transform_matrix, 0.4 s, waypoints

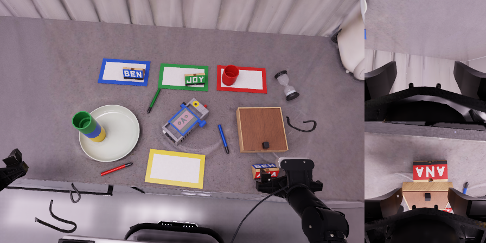R 263 -298 85, 55 3 -84, -6 100 -1, 81. L 235 415 207, 71 35 -61, -44 90 1, 85. Camera 152 -26 762, 35 1 -94, 5 -100 1
right matrix: -0.833 -0.062 0.549 0.263 -0.055 0.998 0.030 -0.298 -0.550 -0.005 -0.835 0.085; gripper: 0.081
left matrix: -0.552 -0.443 0.706 0.235 -0.268 0.896 0.353 0.415 -0.790 0.005 -0.614 0.207; gripper: 0.085

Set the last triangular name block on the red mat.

right matrix: -0.857 -0.096 0.506 0.260 -0.083 0.995 0.048 -0.291 -0.508 -0.001 -0.861 0.070; gripper: 0.086
left matrix: -0.572 -0.473 0.670 0.234 -0.307 0.881 0.359 0.424 -0.761 -0.001 -0.649 0.189; gripper: 0.086
